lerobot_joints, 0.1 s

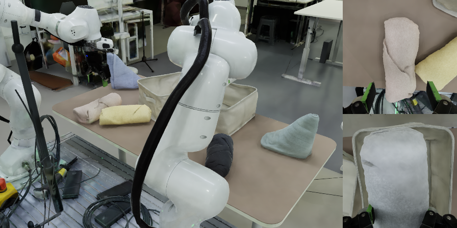R joints 1 19 28 -90 -13 117 35, 640 -124 204, 21 5 -98, -3 -100 -6, 69. L joints -6 -42 -6 -156 -3 117 -15, 329 334 152, 6 1 -100, 9 -100 -1, 87. Camera -498 -811 732, 67 57 -47, 65 -76 0
{"right_j1.pos": 1.3, "right_j2.pos": 18.7, "right_j3.pos": 27.7, "right_j4.pos": -90.0, "right_j5.pos": -12.5, "right_j6.pos": 117.2, "right_j7.pos": 34.7, "right_grip.pos": 79, "left_j1.pos": -6.3, "left_j2.pos": -41.9, "left_j3.pos": -6.2, "left_j4.pos": -155.7, "left_j5.pos": -3.5, "left_j6.pos": 116.8, "left_j7.pos": -15.3, "left_grip.pos": 100}

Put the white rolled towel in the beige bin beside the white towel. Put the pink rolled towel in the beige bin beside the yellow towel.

{"right_j1.pos": 1.3, "right_j2.pos": 18.8, "right_j3.pos": 27.7, "right_j4.pos": -90.1, "right_j5.pos": -12.7, "right_j6.pos": 117.4, "right_j7.pos": 34.8, "right_grip.pos": 33, "left_j1.pos": -6.6, "left_j2.pos": -42.6, "left_j3.pos": -6.1, "left_j4.pos": -159.0, "left_j5.pos": -3.8, "left_j6.pos": 120.5, "left_j7.pos": -14.2, "left_grip.pos": 99}
